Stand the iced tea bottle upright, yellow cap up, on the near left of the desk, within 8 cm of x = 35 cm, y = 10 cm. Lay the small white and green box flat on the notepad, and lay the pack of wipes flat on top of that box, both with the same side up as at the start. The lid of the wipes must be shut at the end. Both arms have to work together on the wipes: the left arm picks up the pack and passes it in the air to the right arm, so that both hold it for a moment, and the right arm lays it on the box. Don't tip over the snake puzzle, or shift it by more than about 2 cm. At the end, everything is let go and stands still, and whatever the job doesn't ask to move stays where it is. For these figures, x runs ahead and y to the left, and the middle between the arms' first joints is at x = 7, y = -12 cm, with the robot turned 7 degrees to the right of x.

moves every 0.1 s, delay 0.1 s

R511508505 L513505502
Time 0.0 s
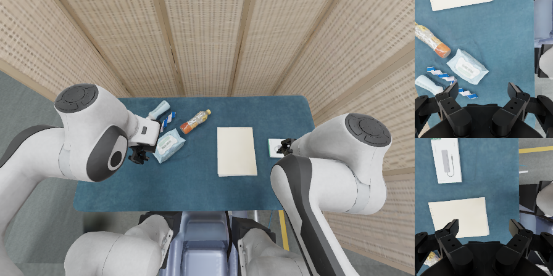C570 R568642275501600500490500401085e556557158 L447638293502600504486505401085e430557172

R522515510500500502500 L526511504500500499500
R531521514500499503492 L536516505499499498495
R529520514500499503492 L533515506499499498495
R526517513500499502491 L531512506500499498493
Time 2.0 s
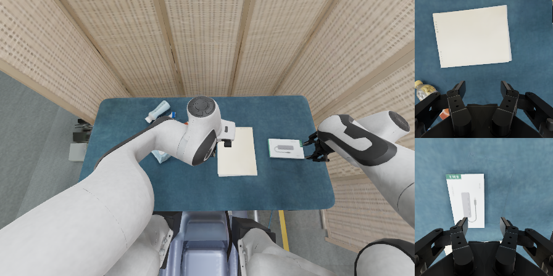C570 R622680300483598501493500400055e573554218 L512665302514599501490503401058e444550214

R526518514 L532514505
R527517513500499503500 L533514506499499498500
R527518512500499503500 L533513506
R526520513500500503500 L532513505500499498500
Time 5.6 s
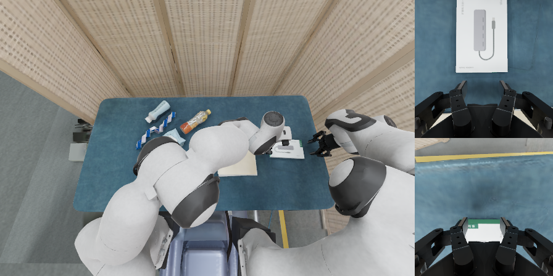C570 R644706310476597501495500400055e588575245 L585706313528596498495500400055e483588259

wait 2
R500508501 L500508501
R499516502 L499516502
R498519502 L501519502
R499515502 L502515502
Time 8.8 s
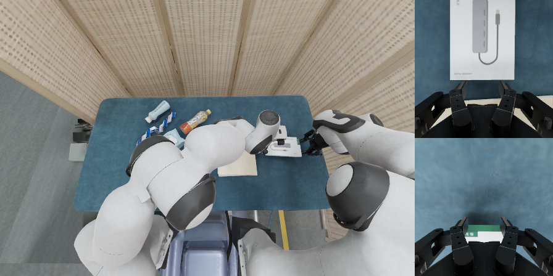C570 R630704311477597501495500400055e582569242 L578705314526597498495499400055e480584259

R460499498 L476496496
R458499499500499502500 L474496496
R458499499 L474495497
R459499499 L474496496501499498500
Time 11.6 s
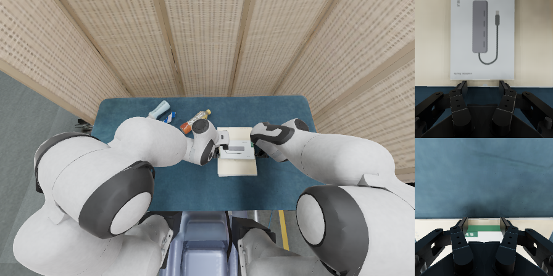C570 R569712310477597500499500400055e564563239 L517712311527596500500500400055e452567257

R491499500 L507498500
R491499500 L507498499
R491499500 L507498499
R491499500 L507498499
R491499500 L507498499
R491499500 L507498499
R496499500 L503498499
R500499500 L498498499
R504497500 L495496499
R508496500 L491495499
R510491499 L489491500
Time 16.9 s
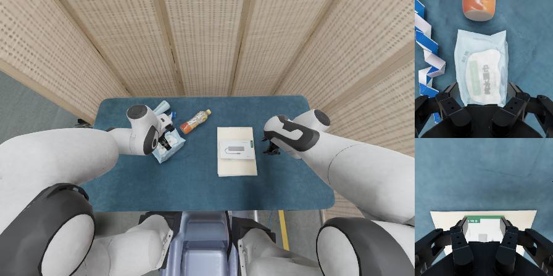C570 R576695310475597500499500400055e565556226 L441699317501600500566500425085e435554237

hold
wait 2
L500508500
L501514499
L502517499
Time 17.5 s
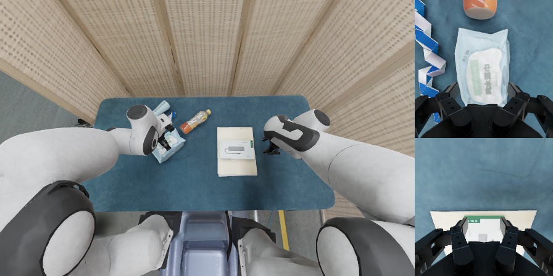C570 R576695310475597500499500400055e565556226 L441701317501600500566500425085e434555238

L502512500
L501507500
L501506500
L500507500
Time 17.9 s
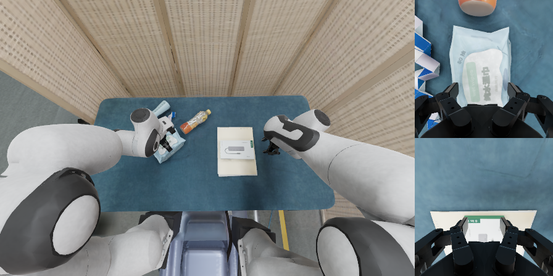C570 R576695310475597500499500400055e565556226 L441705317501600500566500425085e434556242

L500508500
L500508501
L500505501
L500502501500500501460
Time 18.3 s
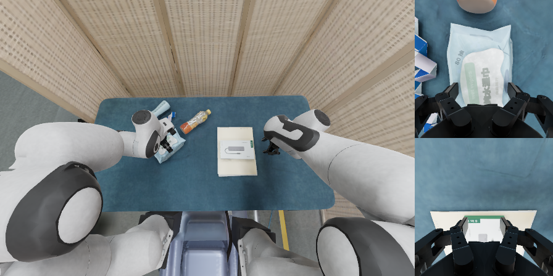C570 R576695310475597500499500400055e565556226 L441708317501600500566500425085e433557244

L501501500500500500460
L501501499500500500460
L502502498499500500460
L501503498499500500460
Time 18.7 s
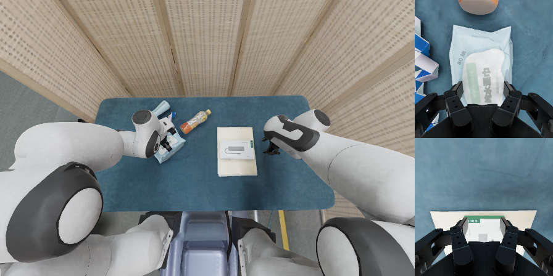C570 R576695310475597500499500400055e565556226 L441707317500600501566501425068e434557244

L501503499499500500460
L501503499499500500460
L501503499
L501503499
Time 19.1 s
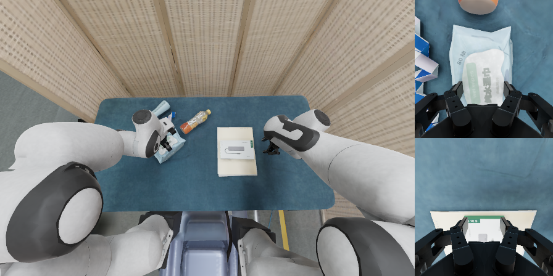C570 R576695310475597500499500400055e565556226 L441707317500600501566500425067e434557244

L501503499
L501503499
L501503499
L501503499
L501503499
L501500496501492501490
L501497494503484503490
L502496486503482504490
L502494483503483504490
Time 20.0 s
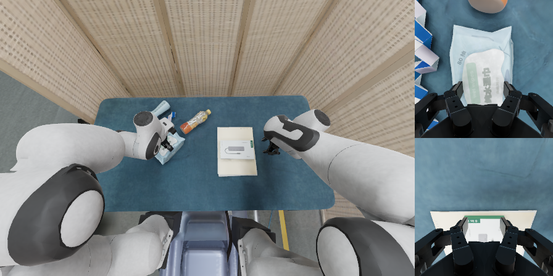C570 R576695310475597500499500400055e565556226 L441707316498600502577503436067e435557243

L501494482503483505490
L501494481504483506490
L503494483504483507490
L504493485504484508490
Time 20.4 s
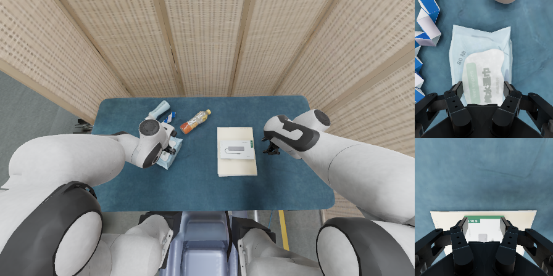C570 R576695310475597500499500400055e565556226 L442705308489599505590512458067e437554237

L503494493503485510490
L505493498504485512490
L506493502503486513490
L507493503503487514490
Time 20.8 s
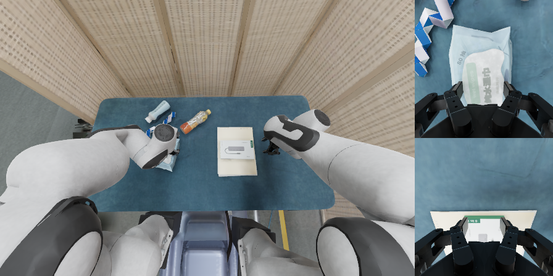C570 R576695310475597500499500400055e565556226 L444703305474596505594527481067e439553234

L507494502502488514490
L508494503502488514490
L509495502501487514490
L509495503500487514490
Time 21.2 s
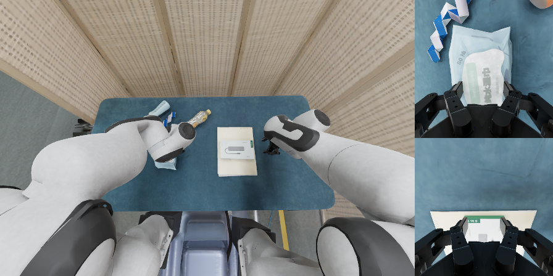C570 R576695310475597500499500400055e565556226 L447701305455589501589545499067e444555237

L509496502498487514490
L510495502498487514490
L510495502498488514490
L510496502497488514490
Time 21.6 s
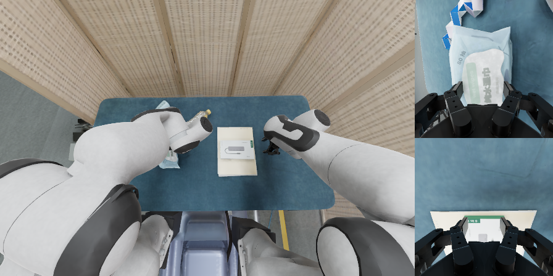C570 R576695310475597500499500400055e565556226 L450699305438578489577563514067e451559245

L510497502496487514490
L510497502495487514490
L511497502495487513490
L511497502495486512490
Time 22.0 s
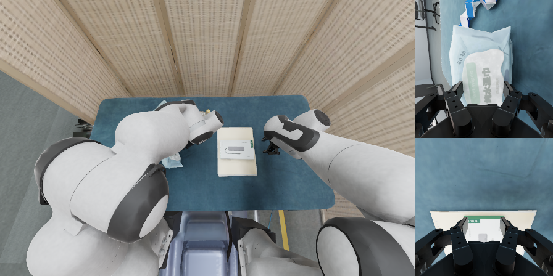C570 R576695310475597500499500400055e565556226 L454698305427561470557579523067e459569256

L511489502495485510490
L511481502495484509490
R492494503501494506500 L513475501496483506490
R483488506501490512500 L514477500496482505490
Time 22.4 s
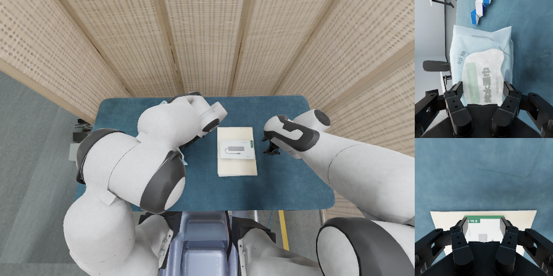C570 R575695310474597500501500400055e565556227 L458694306428551452542586529067e463577263

R480484509501489516508 L514483499497481502490
R483487508502489515508 L514484499498481501490
R483491507502490515509 L516484500499481499490
R483490507501490515500 L517482499498481499490
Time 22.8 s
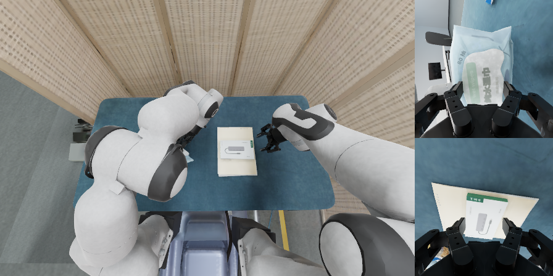C570 R566689313453588495518505402064e567557228 L464687306445548431530588537067e463582267

R484488508501489515506 L521486499497481498490
R485489509502489514500 L522488499497482497490
R485491507502489514506 L524488500497482496490
R484490506501489515500 L524487499497482495490
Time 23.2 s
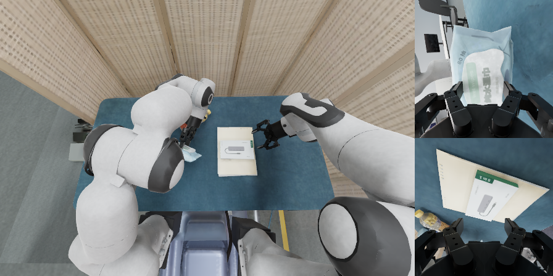C570 R560684315438578489531511406071e569560233 L472683306465547419524588541067e460583270

R485489507501489515505 L525488499498482495490
R486489508501490515500 L525491499498482494490
R485490508501490514500 L527491498499482494490
R485490507501489514500 L527491498499482494490
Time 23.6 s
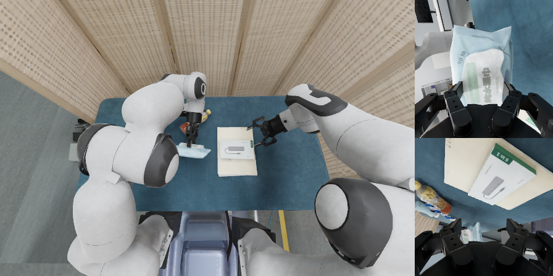C570 R553679317425563479542521412076e573565240 L482680306492547412519587545067e457583271

R485490507501489515500 L526492498500482494490
R485489507501489515500 L525493497500482494490
R484490507502489515500 L524495498501482495490
R483490506502489514500 L524495497501482495490
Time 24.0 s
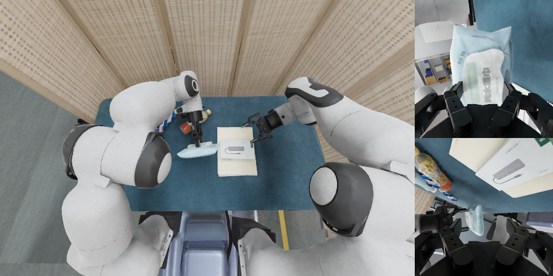C570 R545673319417544466551535421076e576573248 L494678306522547415512585550067e453579269

R481492504501490513500 L522496498501482496490
R483495503500491512500 L518496497500484497490
R487497502500493509500 L512496498500489498490
R491500500500497504500 L509496499500492499490
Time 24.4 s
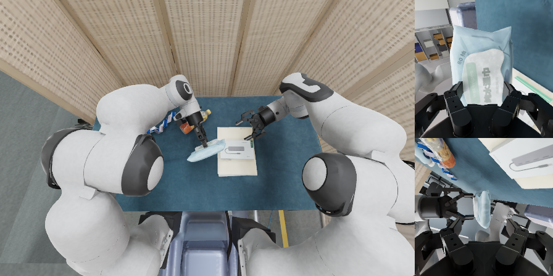C570 R539670320416531456554544428076e578579254 L500677306541547422505584553067e451574265

R492501498500499501500 L508496499500493499490
R491501496 L507497498500494499490
R491503497501499501500 L505497498500495499490
R493503498 L505496499500495499490
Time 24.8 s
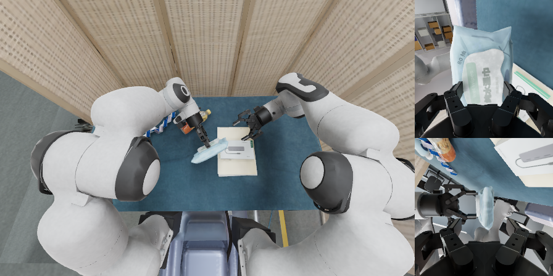C570 R535670319416528453554546430076e578581255 L503677306548547426500584554067e450572263

R494503498 L505496499500495499490
R493503498 L504496499500495499490
R493503498500500501500 L504497499500497500490
R496502500 L503497499
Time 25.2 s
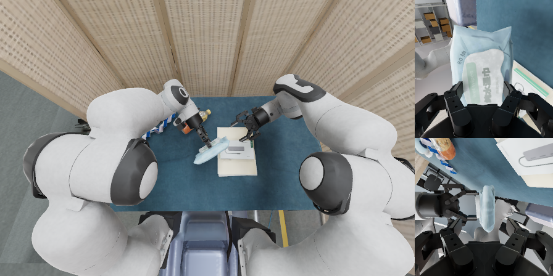C570 R532670318416527453554547430076e577580255 L504677306553547430497584554067e449571262

R500502501 L502496499
R501502501 L501496500
L501496500
L501497500
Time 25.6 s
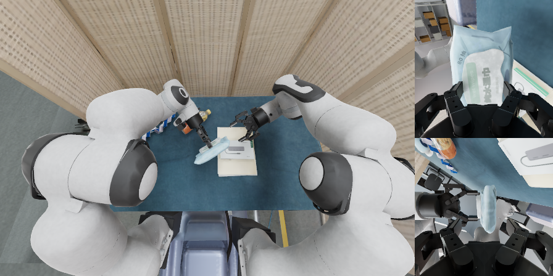C570 R532671317416527453554547430076e577580255 L505677306553547430497584554067e449570261

hold
hold
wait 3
R489504494
R479507488
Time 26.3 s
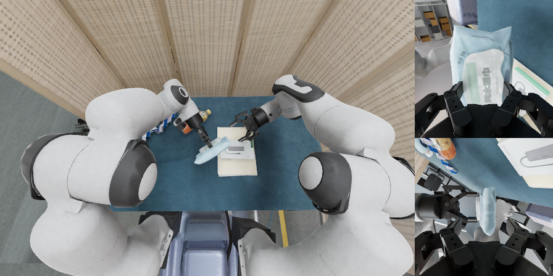C570 R532671317416527453554547430076e577580255 L505676306553547430497584554067e449570261

R472509484
R477506487
R486503492
R490503493
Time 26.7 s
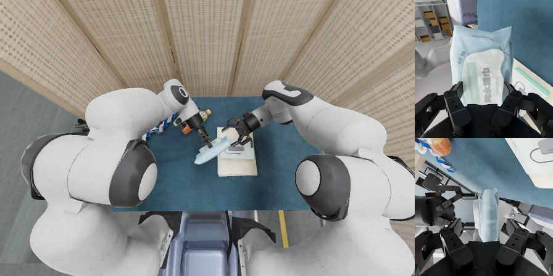C570 R522674312416527453554547430076e573578254 L505676306553547430497584554067e449570261

R490503494
R489502494
R491501496
R494501496
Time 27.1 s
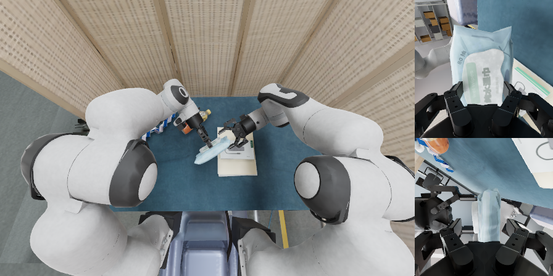C570 R518676310416527453554547430076e572577253 L505676306553547430497584554067e449570261

R495501496
R495501497
R494500497500501500460
R495500497500501500460
